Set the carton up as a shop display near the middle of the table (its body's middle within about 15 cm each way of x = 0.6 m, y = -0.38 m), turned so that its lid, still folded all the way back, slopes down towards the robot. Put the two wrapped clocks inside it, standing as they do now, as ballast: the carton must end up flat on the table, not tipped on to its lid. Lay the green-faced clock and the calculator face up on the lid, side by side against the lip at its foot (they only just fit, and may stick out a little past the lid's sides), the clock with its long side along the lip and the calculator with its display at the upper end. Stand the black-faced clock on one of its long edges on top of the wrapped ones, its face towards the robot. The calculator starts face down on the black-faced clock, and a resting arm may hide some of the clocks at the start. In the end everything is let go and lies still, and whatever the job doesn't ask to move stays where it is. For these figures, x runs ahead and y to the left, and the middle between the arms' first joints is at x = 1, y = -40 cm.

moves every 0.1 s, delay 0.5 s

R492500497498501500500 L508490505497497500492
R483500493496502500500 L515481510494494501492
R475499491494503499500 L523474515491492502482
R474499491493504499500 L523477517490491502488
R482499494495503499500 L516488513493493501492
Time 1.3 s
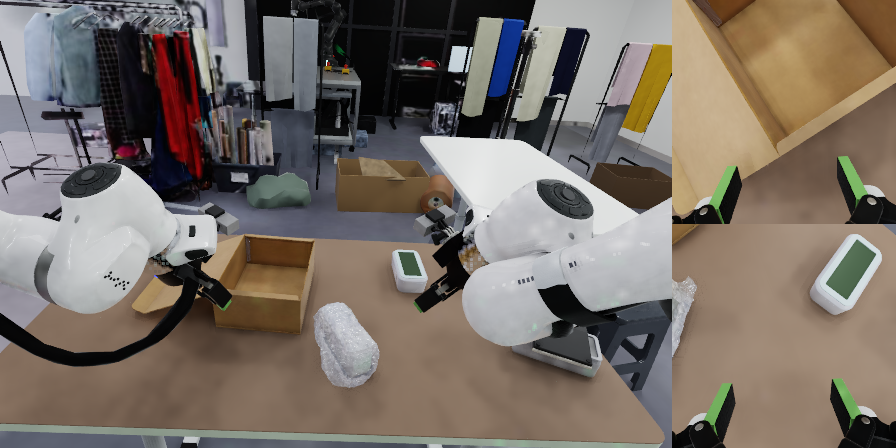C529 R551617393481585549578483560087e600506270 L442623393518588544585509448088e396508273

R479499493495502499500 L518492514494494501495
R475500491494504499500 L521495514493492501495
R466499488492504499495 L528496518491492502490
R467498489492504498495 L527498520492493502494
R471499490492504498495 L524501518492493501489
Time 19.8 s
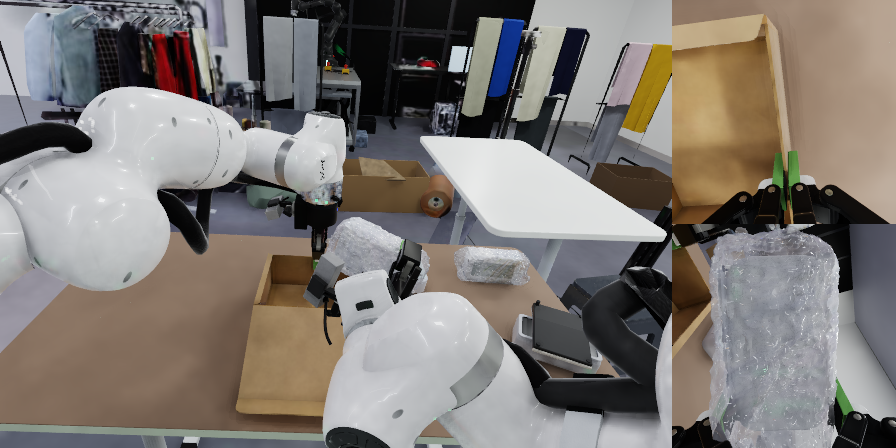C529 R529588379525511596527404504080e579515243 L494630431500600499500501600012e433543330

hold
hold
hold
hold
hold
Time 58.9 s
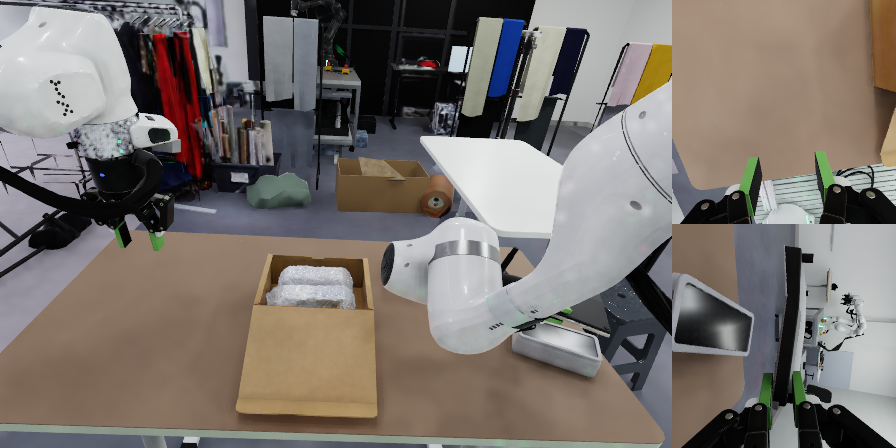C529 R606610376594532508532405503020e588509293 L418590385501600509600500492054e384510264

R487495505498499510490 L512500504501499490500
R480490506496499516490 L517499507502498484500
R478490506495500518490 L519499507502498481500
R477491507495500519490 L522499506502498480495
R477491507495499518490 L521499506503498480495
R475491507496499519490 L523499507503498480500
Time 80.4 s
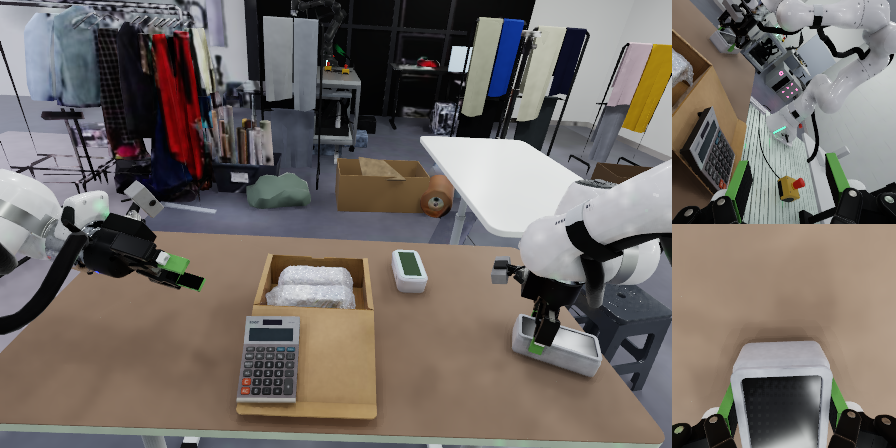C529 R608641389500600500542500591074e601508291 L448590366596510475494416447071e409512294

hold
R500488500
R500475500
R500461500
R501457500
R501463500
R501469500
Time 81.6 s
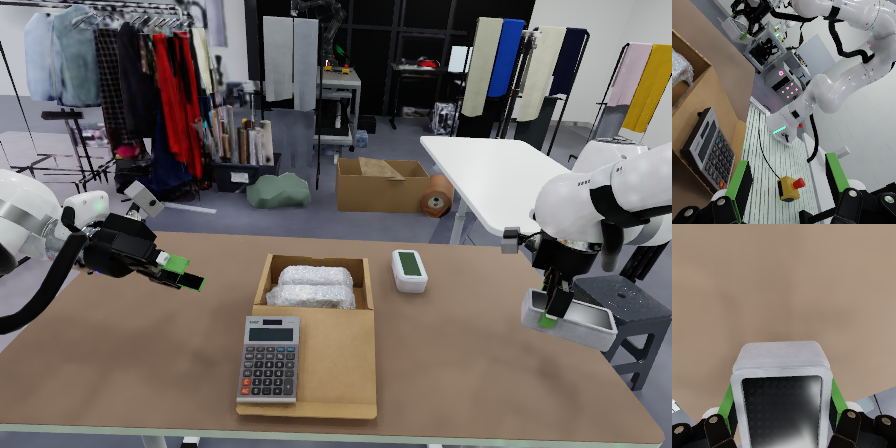C529 R608620389500600500542500591074e602506280 L448590366596510474494416447071e409512294

hold
hold
hold
R492498501503498497490 L507496503503502501500
R483495501506496494490 L514491506506503502500
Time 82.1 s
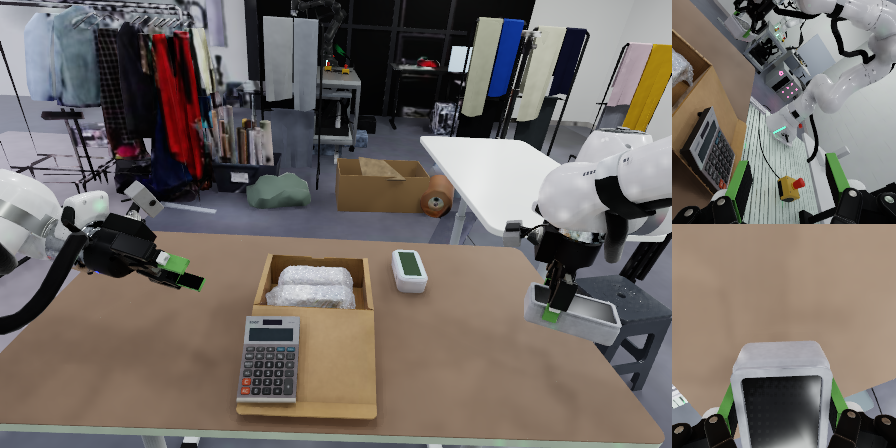C529 R608619389500600500542500591074e602506277 L448590366596510474494416447071e409512294

R472492499510494491490 L523486510509505504500
R470490498511493490490 L526484510510506505500
R470490500512493490490 L526482510510506505500
R469491500511494490490 L525482511510505504500
R470491501512493490490 L525482510510505504500
R470490500512493489490 L526483510510505504500
R470490500512493490490 L526483512510505505505
R470490500512493489490 L525483512510505505505
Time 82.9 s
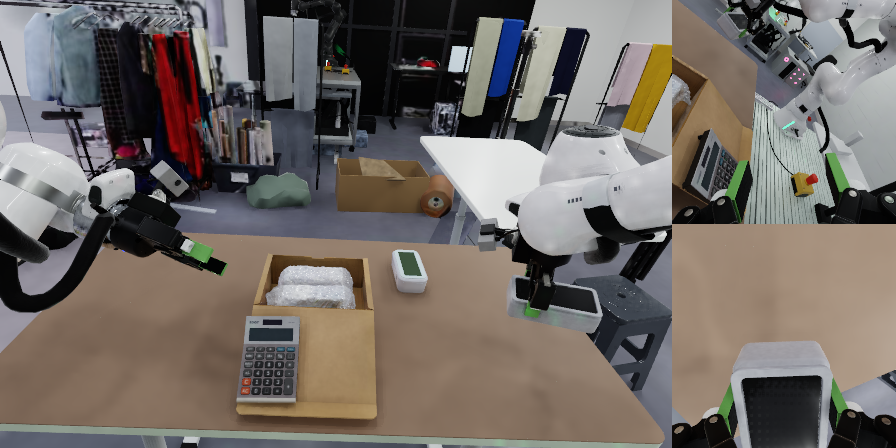C529 R595615390514598517530480593074e599506270 L460584370593520468494425434071e418513291

R471490502512493490490 L525483512510506505507
R471490501512494489490 L526483512510506505500
R470489501512493490490 L527486512510505505500
R470488502512493489490 L526488512510505505500
R471488502512493489490 L527493513510505505500e502502506
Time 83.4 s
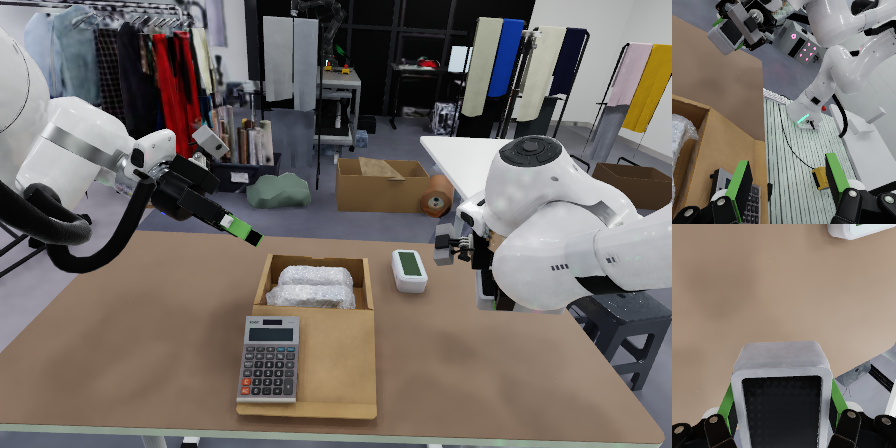C529 R578610391528588539511456589074e595507262 L473575375587533465492438422076e426515288

R471489503512494489490 L528496514510506505500e501502509
R469489503512493490490 L528499514510506504500
R469489503512493490490 L528499514510506504500
R469489503512493490490 L529501515510505505500
R469490502512493489490 L531501515510505505500
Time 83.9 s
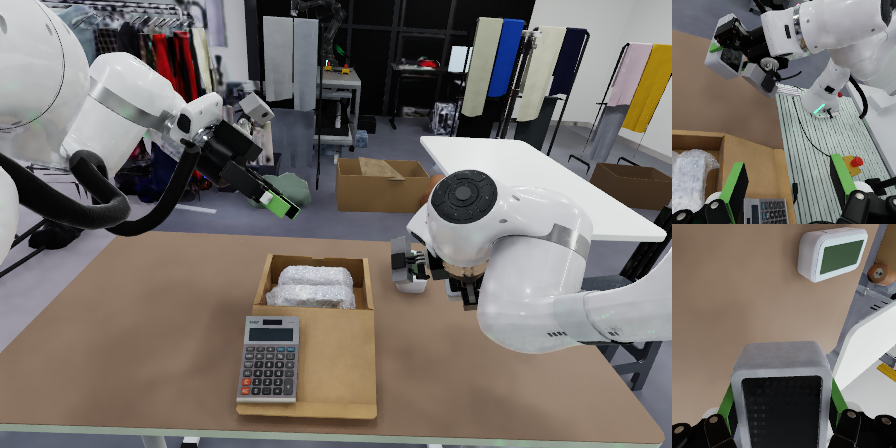C529 R564605392535573559491440580074e590508259 L487568380581546464488452413078e429516288

R469490503512493490490 L531500516511506504500
R469489503512493490490 L529500516511506504500
R469489503512493490490 L529499515510505505500e510510513
R471490503512494490490 L528499514509505504500e508509513
R482494502507496494490 L516498510506503503500
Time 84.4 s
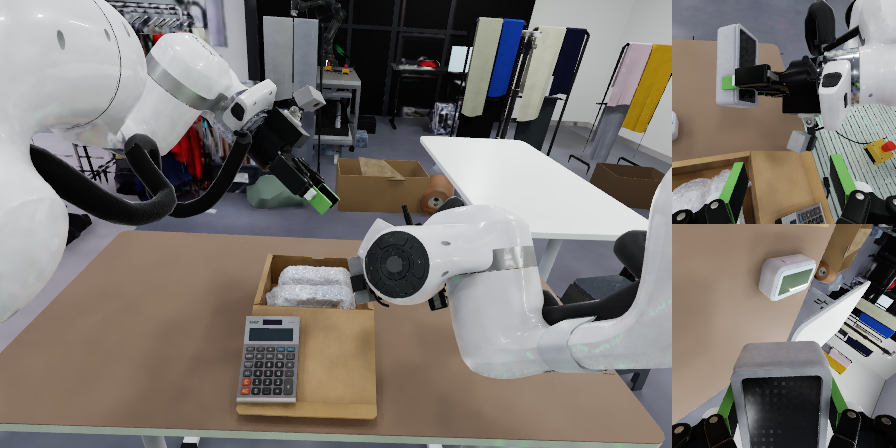C529 R547599393538551577469429563074e585509260 L502568386573559466482468407078e434520292

R486496502506497495490 L508499508504502502500
R486493502506496494490 L507499505503501501500
R483495500506496495490 L509498505503502501500
R487497501504498496490 L508499506503501501500
R494496502503499497490 L504498505
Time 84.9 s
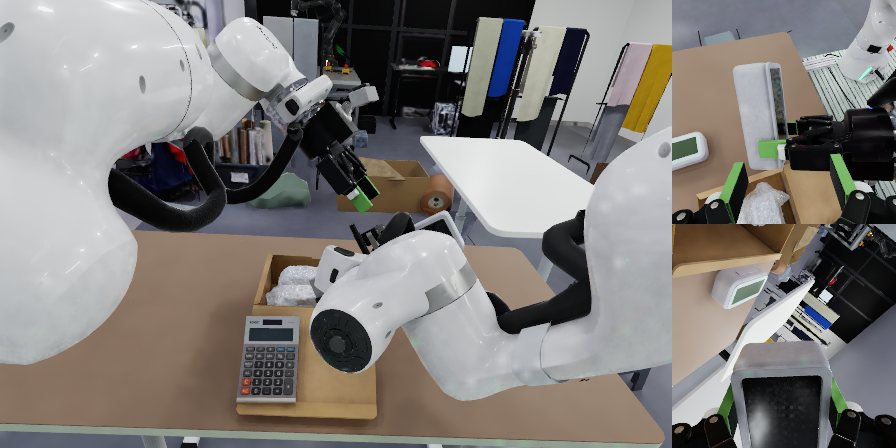C529 R532593394534528590449425543074e582508267 L518568392565570471474484405078e441525296

R494498500502499498490 L501498503
R495498501502498498490 L500499502
R493497500503498497490 L499499502
R494498500503499497490 L499499502
R493498501503499498490 L499498502
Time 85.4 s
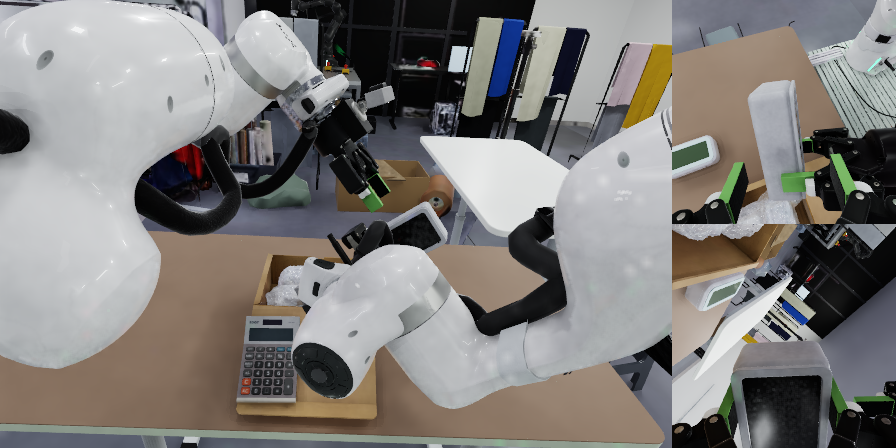C529 R525591395531517593441426533074e581508274 L522569394563573473472488405078e444528298

R494498501502499498490
R497499500
hold
hold
hold
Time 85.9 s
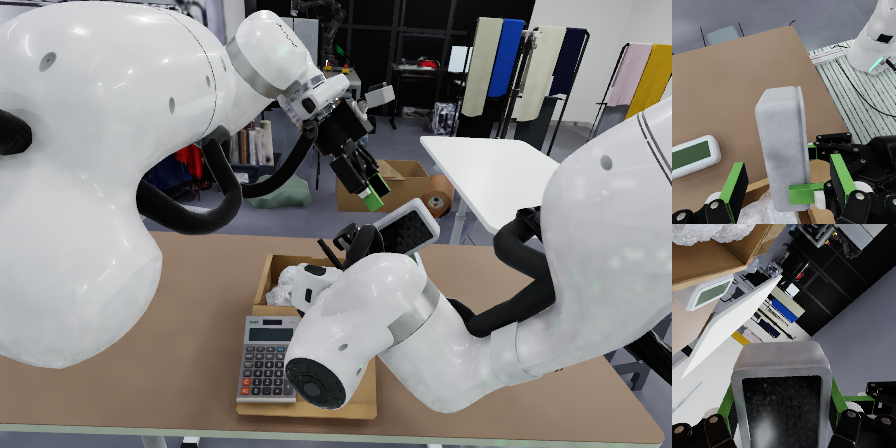C529 R522589395529512595438427528074e582508278 L522568394563573473472489405078e444528299

hold
hold
hold
L504505499
L508509498
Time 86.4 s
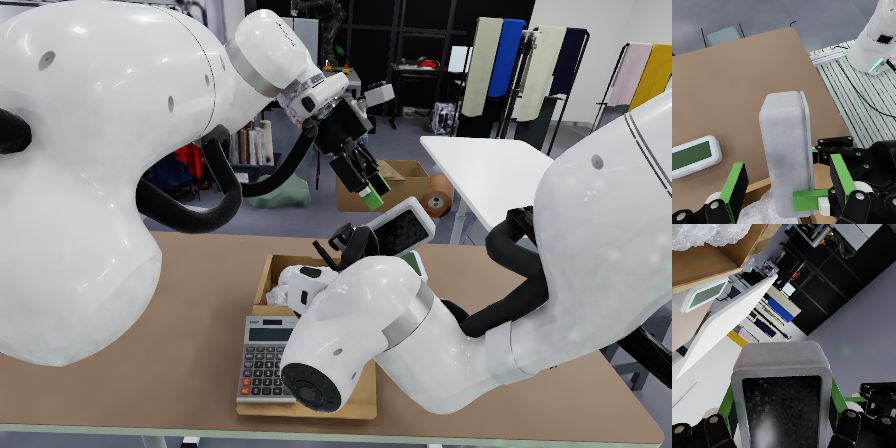C529 R520589395528510595437427527074e582509281 L522568395563573473472489405078e444528299

L511514497
L511514497500499501500
L508509498
L507507499
L506506499
L506507499
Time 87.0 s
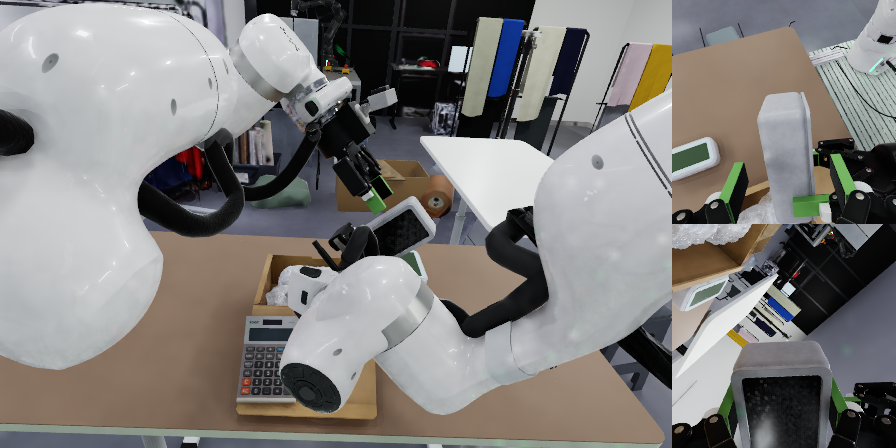C529 R520589395529510595436428527074e582509281 L524571394563573473472488405078e444528299

L506506498
L505506499
L505506499
L505507499
L503504499
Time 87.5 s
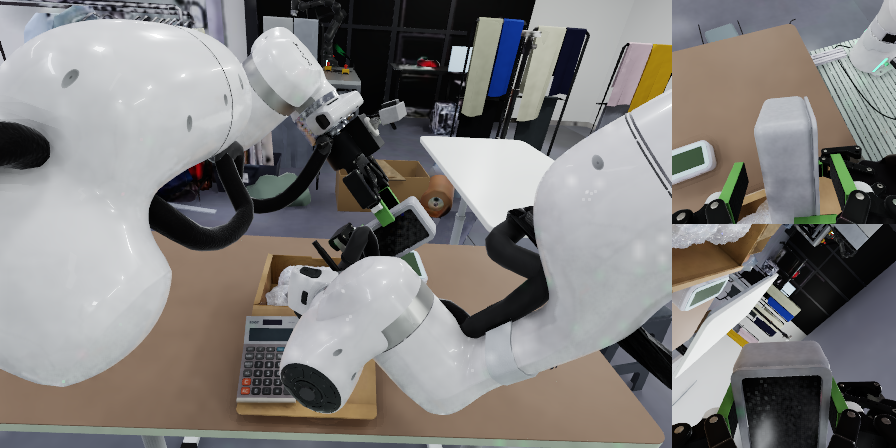C529 R520589395529510595436428527074e582509281 L528575392562573473473488405078e446529297

L501502500500500499460
L500500501500500499460
L500500501500500500460
L500500500500500500460
L501500501501500500460
